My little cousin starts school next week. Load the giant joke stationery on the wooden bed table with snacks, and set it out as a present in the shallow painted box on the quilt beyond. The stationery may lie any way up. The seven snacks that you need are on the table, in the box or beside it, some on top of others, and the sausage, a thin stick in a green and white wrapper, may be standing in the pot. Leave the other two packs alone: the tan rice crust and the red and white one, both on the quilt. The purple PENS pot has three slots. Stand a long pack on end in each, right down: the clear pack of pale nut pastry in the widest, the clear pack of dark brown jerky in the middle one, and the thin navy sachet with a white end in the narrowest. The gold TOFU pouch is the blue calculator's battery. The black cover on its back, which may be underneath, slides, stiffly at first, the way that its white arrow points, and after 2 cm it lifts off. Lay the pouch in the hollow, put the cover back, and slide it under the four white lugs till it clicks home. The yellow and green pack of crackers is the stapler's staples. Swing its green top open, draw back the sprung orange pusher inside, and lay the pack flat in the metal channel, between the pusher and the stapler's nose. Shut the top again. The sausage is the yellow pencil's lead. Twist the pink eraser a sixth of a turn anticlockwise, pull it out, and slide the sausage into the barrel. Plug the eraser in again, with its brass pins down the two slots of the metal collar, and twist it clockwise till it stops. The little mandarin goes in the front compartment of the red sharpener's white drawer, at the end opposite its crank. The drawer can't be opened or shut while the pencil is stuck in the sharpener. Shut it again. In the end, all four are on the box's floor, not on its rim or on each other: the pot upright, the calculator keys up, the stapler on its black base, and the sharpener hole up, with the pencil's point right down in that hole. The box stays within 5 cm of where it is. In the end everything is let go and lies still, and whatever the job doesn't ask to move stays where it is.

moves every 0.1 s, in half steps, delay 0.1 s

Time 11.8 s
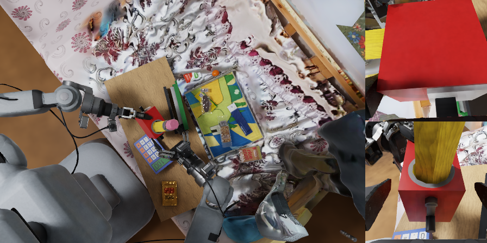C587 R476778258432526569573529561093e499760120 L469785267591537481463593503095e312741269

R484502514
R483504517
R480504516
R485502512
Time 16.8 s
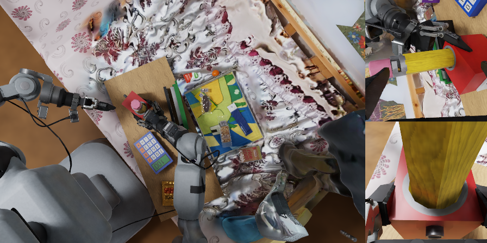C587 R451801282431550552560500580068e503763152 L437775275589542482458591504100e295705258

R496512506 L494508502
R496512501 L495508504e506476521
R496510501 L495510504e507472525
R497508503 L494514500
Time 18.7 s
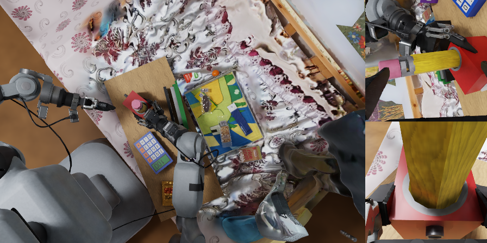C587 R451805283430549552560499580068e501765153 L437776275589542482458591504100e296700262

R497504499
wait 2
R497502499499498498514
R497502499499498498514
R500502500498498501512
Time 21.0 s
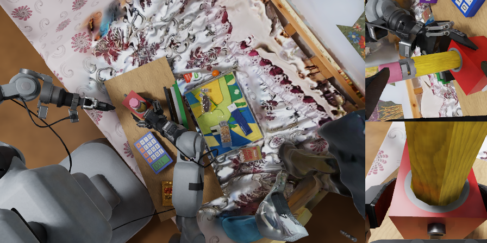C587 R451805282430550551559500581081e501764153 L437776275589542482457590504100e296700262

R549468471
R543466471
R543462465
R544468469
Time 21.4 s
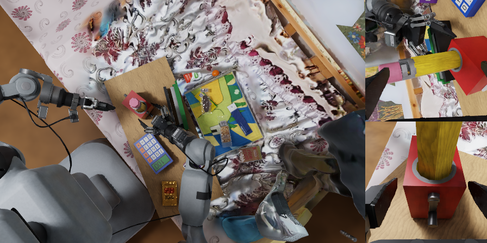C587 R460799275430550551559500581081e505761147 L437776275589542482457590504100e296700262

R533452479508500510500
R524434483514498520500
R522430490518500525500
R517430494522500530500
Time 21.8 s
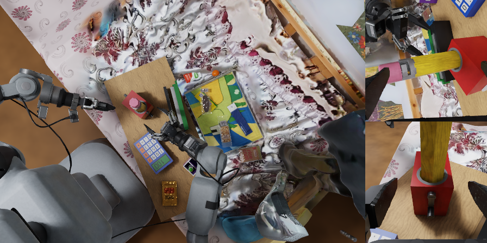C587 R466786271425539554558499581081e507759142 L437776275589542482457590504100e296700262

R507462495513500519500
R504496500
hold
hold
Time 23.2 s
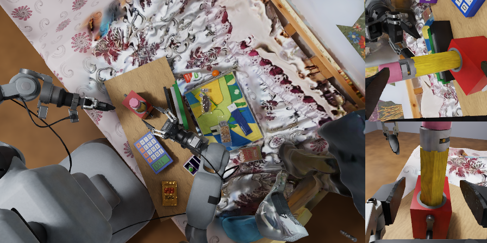C587 R463781274418525552553499585063e504761147 L437776275589542482457590504100e296700262

R478510517e509492512
R471508515e510490511
R485506506
R489502506
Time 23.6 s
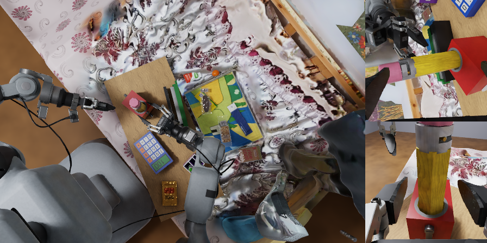C587 R459783277418525551553500585060e505761151 L437776275589542482457590504100e296700262

R488502509
R486504507
R488504507
R488504507e507492506
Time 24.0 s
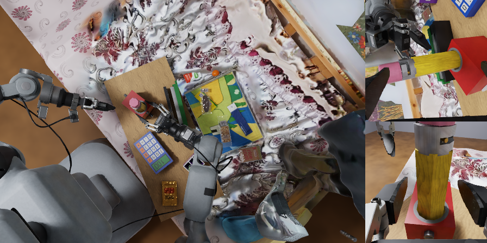C587 R457784278418525551552500585060e505761152 L437776275589542482457590504100e296700262

R487504505e508492505
R491506503
R496502501
hold
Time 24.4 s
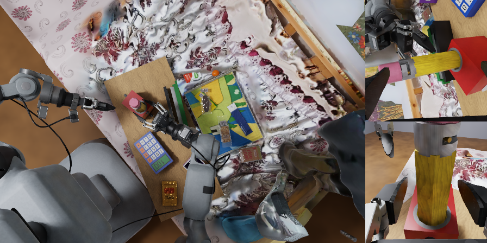C587 R455785279418525551552500585060e505761153 L437776275589542482457590504100e296700262

hold
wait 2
R500500500500500500460
R500500500500500500460
R500500500500500500460
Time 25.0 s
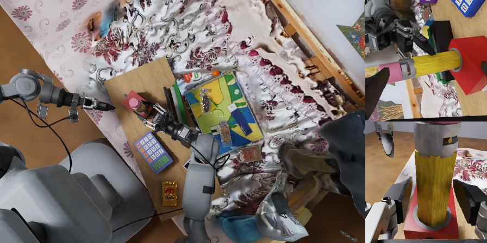C587 R454785280418525551552500585043e505761153 L437776275589542482457590504100e296700262

R500500500500500500465
R500500500500500500465
R500500500500498500465
hold
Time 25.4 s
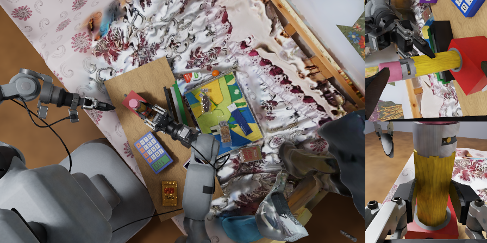C587 R454785280418525551552500585037e505761153 L437776275589542482457590504100e296700262

hold
hold
hold
R500470500 L500500500500500500460
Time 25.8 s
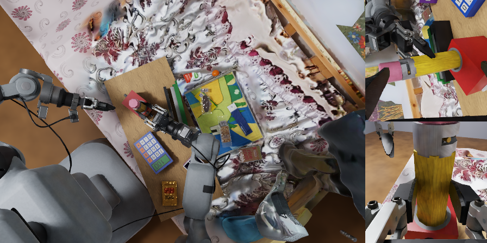C587 R454785280417525550552500586037e506760153 L437776275589542482457590504100e296700262

R500440500 L500500500500500500460
R500418500 L500500500500500500465
R503418501 L500500500500500500484
R503422501 L500500500500500500495e504488511
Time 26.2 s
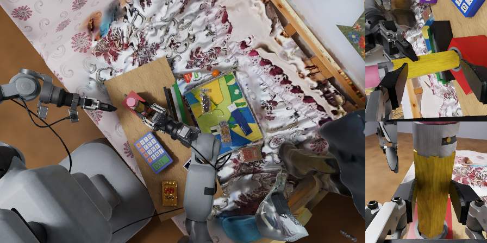C587 R454772280417525550552501586037e508757153 L437776275589542482457590504057e296700262

R504422500 Le505488513
R521436482502502493490
R538448465502504489490
R538462465500504489490
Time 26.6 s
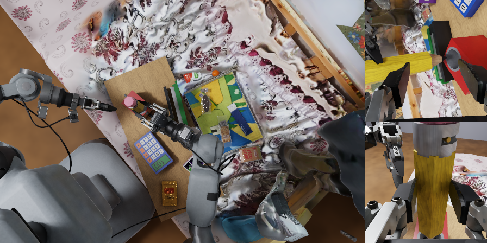C587 R457761277418528550552499585037e511754151 L436777275589543482457590504056e297698264

R542476463500504489490 L516496503508506499500
R551490460500504487490 L529496502517512500500
R563496456498506484490 L534494505520514503500
R541494472498504488490 L524494502513508501500
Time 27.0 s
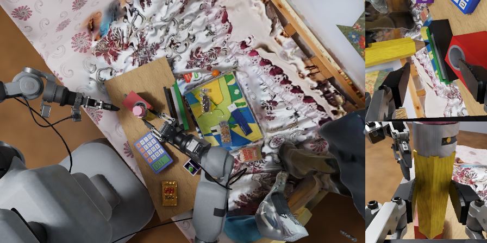C587 R466758269422535552555496584037e515748142 L440777275587545481457589512056e298699267

R543502478498504490490 L525492499515510499500
R552516474498504488490 L529496498518512502500
R568522471496508484490 L536492499520514501500
R549512482498506490490 L525490499513510501500
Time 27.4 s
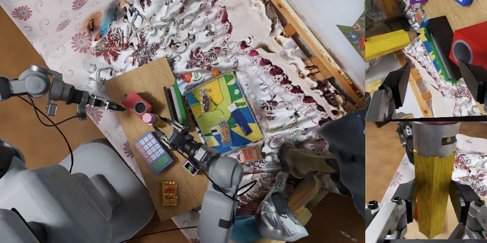C587 R476760264428543554557493582037e517744136 L445777276585549480456586526056e302700274

R546516487498504490490 L523492500513510501500
R556528486498506488490e509474479 L530494500515514501500
R568534483497508486490e510470475 L536492499520516501500
R547526489497506491490 L525496504515510501500
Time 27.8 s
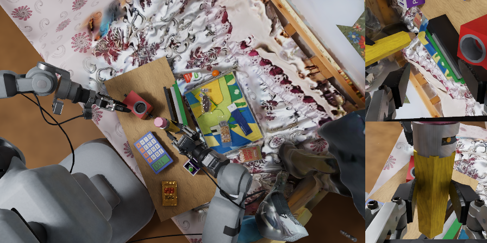C587 R487765260433550556559489580037e519740132 L450776276582552478458582538056e306700281

R543526495497506491490 L524494502513510500500
R553536493498506488490 L529496502516512503500
R566540493497508486490 L534494507520514501500
R547528495497506492490 L525494504513512500500
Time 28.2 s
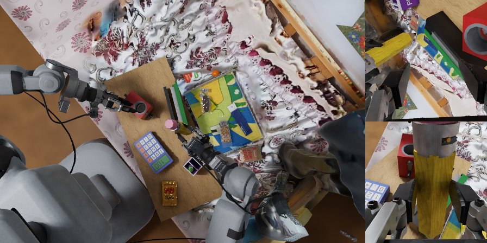C587 R497772259440556557561486578037e519738130 L456775276580556477461577550056e312700288

R544528499497506492490 L523496504513510501500
R553542500495508487490e506486498 L527498505516514503500
R558546502494510485490e506486500 L533492503518516502500
R542530499497506491490 L524496506513510501500
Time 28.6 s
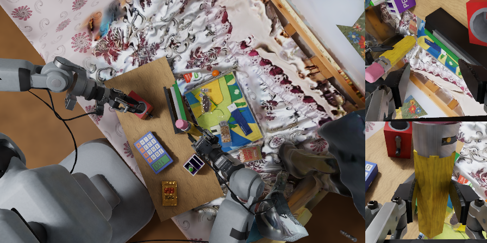C587 R507780259447562558563483576037e520736130 L461775277577559476465571561056e318699295

R535536508497508491490 L525494504513512500500
R539550518494512485490 L529498504515516501500
R535556521494512483490 L534494505518516502500
R522536513496506489490 L523496504513510501500
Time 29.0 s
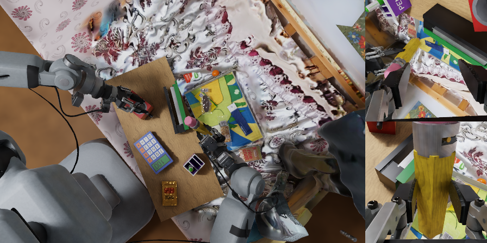C587 R515789261458569559567479572037e520736131 L466775277574563475470564571056e325697301

R500534523494508489490 L523494504513512500500
R490542542494512485490 L527498505515516501500
R470546552494510485490 L534494507517518500500
R477532530497506491490 L523494504511512500500
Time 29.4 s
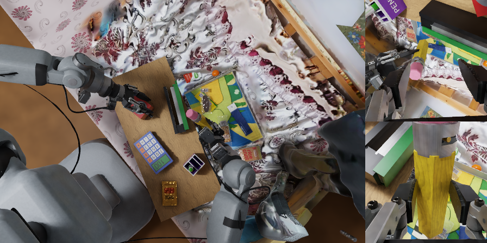C587 R517798267470575559570475567037e520738134 L472774278571566474478556580056e333695306

R484510510 L532494505515516501500
L544496505522524502500
L554490508526528501500
L553492510523528500500
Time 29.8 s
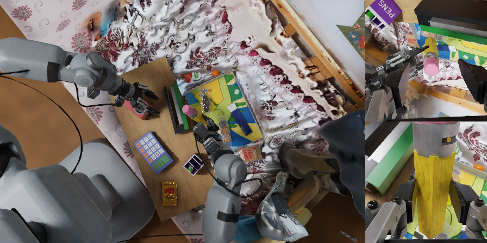C587 R514800270473577558570474566037e520740137 L479774278566570473489545589056e345692311

L550492509522526501500
L541494508518522502500e567462514
L534492507515518501500e557460509
L519498510509510501500
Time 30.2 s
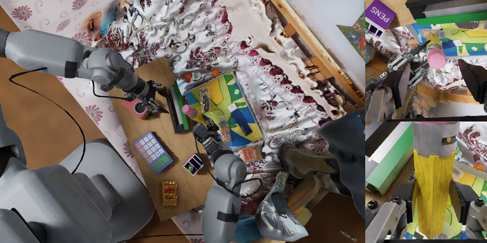C587 R514801270473577558570474566037e520740137 L488772279560574471506532595056e358687315

L515498507506508500500
L513502506508510499500
L514498503506510500500e532468499
L514498503505508502500e531462497
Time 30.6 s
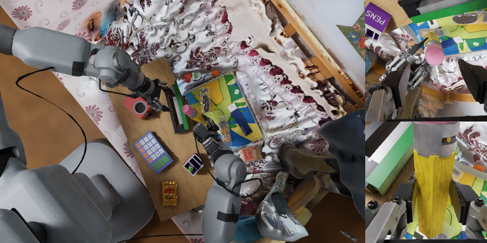C587 R514800270473577559570474566037e520740137 L491772279559575471513527595056e364683316

L513498506507506502500
L512498504506506500500
L510498505506508500500
L508498504504506500500e523470494
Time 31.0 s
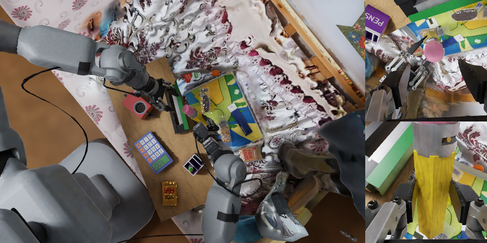C587 R514800270473577559570474566037e520740137 L494772280557577470518523596056e369678316

L503498503e515474494
L500500504
hold
hold
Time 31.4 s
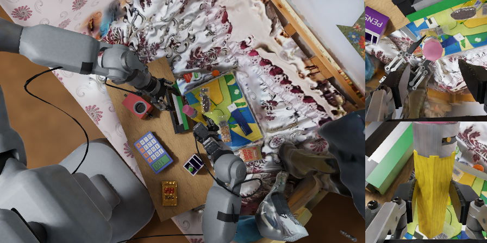C587 R514800270473577559570474566037e520740137 L495772280556577471520522596056e372676315

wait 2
L514524493499500498500
L527544488
L519542487497500499500
L517532489
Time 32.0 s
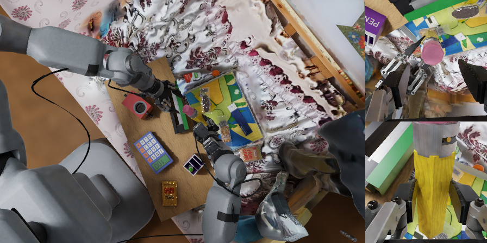C587 R514800270473577559570474566037e520740137 L498777279557576470520522595056e377677316

L520530491
L519528489e538502499
L511516494e523498498
L508516497
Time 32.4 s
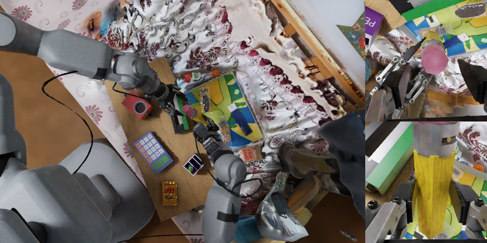C587 R514800270473577559570474566037e520740137 L502782276558576469520523595056e383679316

L510514498
L509514495
L509512495
L509510495
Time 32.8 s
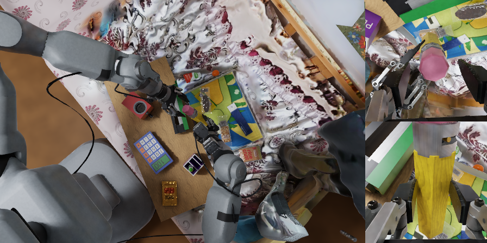C587 R514800270473577559570474566037e520740137 L504784276557576470520523595056e385679316

L509510495
L509510497
L508508497
L504506499
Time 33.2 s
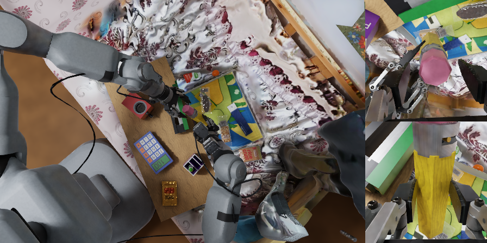C587 R514800270473577559570474566037e520740137 L505786275557576470520523595056e388680316

hold
hold
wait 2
L500500500500500500460
L500500500500500500460
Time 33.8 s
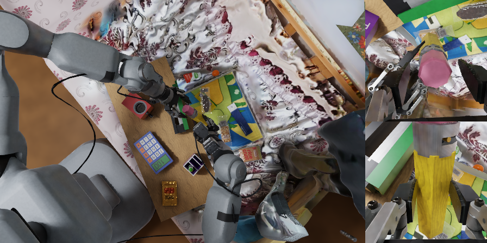C587 R514800270473577559570474566037e520740137 L505787275558576470520523595046e388681316

L500500500500500500460
L500500500500500500465
L500500500500500500465
L500500500500500500465
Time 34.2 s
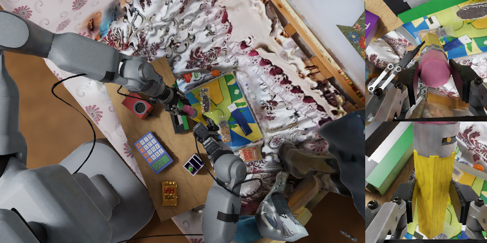C587 R514800270473577559570474566037e520740137 L505787275558576470520523595036e388681316

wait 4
L500500500491488505490
L500500500483474511490
L500500500479472512490
L498500501479472512490
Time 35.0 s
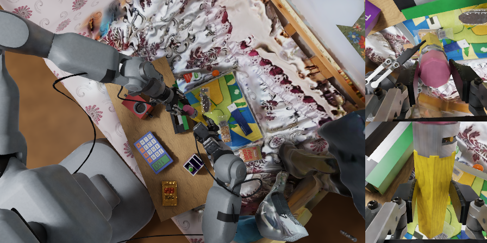C587 R514800270473577559570474566037e520740137 L506787275557576470507532595036e388682316

L499500503479472512490
L500500500478472510490
L500500500478472510490
L501500502479472512490
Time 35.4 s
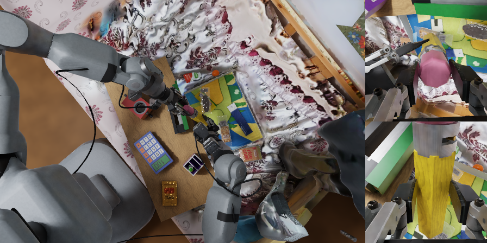C587 R514800270473577559570474566037e520740137 L505787275557576470484546587036e387683317

L501500502479472512490
L501498502478472510490
L501500502478472510490
L501500502479472512490
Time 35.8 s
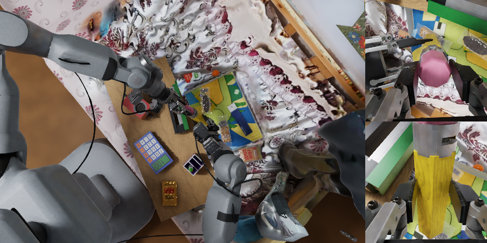C587 R514800270473577559570474566037e520740137 L505787274557576469462558573036e386685317

L501500502479472512490
L503498501478472510490
L501500502482474509490
L501500502484478508490
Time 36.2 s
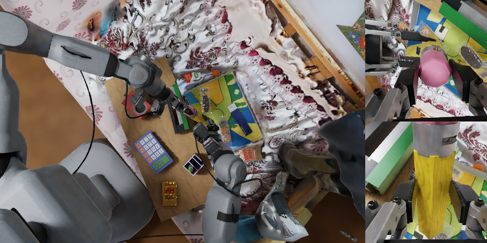C587 R514800270473577559570474566037e520740137 L505787275557576469444564553036e385686317

L499496503491490505490
L495494504
L491488505
L490484508
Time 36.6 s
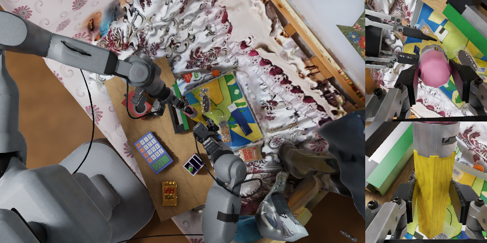C587 R514800270473576559570474566037e520740137 L505786275556576468438564545036e385686317

L493490505
L496496501
hold
hold
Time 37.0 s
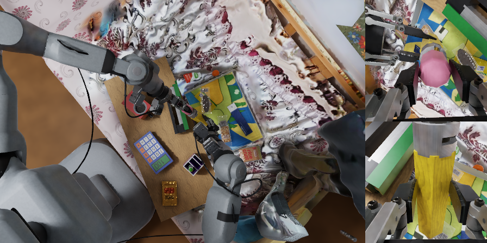C587 R514800270473576559570474566037e520740137 L504785276556576468438564545036e382685317

hold
L486480507
L472462517
L467456527502496506490
L466460530502492512490
L465474543504488522490
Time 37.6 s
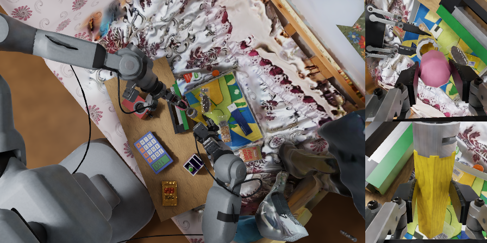C587 R514800270473577559570474566037e520740137 L498779280554579470435561544036e377682317

L463490556505486530490
L482496539502492518490
L485506540504490516490
L467522550505486524490
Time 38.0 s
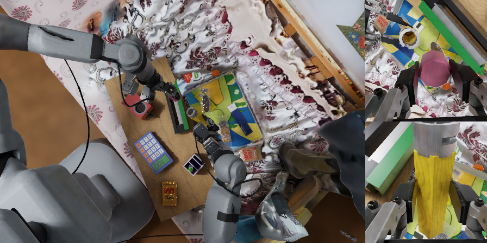C587 R514800270473577559570474566037e520740137 L491777288542587476422549539036e376677316

L474518550505488519490
L476522551506488517490
L471532553508486521490
L469536554506486523490
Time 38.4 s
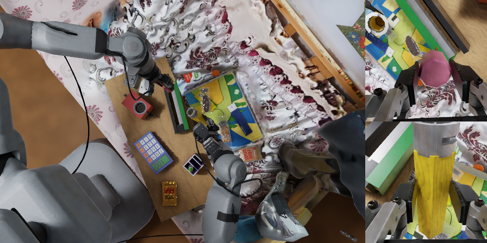C587 R514800270473577559570474566037e520740137 L485782298530594482412535533036e379676315

L470542552506486521490
L472548551507486519490
L469552548508486521490
L479534531505490513490
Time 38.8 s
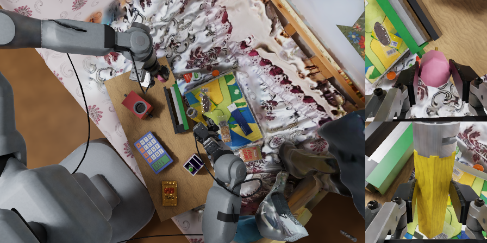C587 R514800270473577559570474566037e520740137 L479790308517598490405519526036e385676315

L483538528505492513490
L477550536508488516490
L474560539509486520490
L480540527505490513490
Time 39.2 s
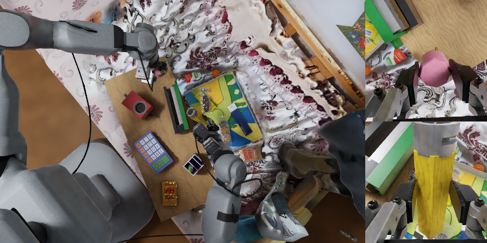C587 R514800270473577559570474566037e520740137 L474799315507600496402508519036e391678315

L491536516503494508490
L492540514503494508490
L491542510503496508490
L493534509502496506490
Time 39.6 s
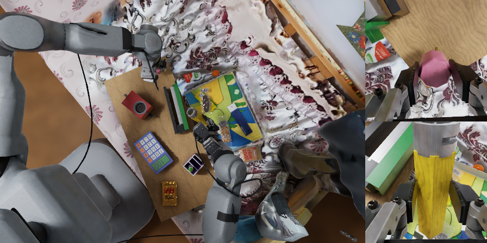C587 R514800270473577559570474566037e520740137 L472807318500600498401501514036e396681315

L496522506
L499518503
L501518502
L501518502
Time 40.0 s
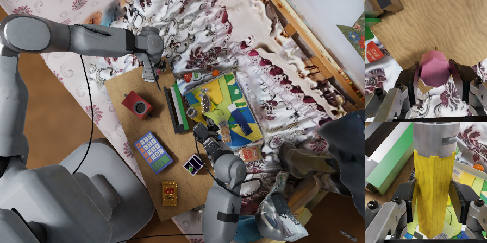C587 R514800270473577559570474566037e520740137 L471811319499600499401499513036e398683314

L499516503
L499514503
L500516500
L500514500
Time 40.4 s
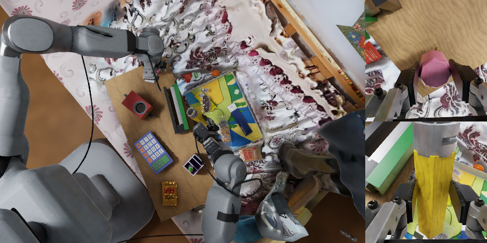C587 R514800270473577559570474566037e520740137 L471814319499600499401499513036e399685315

L500510500
L499504503
hold
hold
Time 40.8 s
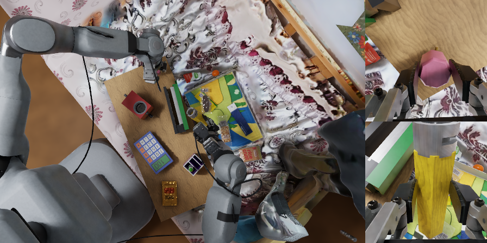C587 R514800270473577559570474566037e520740137 L471815319499600499401499513036e400685315

L501502502500500500514
L501500502500500500514
L500500500500500500512
L500500500500500500505
hold
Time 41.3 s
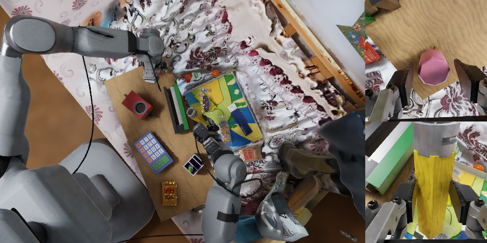C587 R514800270473577559570474566037e520740137 L471815319499600499401499513048e400685315

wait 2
L500462496500500500495
L502422493499498498495
L520410463497484491500
L528422430493472486500
